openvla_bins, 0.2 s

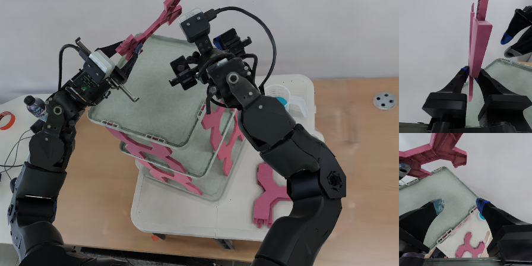R 1 -166 723, -25 -44 86, 87 -49 0, 66. L -126 -182 722, 70 -70 15, 69 71 10, 8. Camera 993, -23 -46 -86

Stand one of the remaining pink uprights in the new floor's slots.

106 129 138 131 129 111 180 117 126 132 113 131 118 0
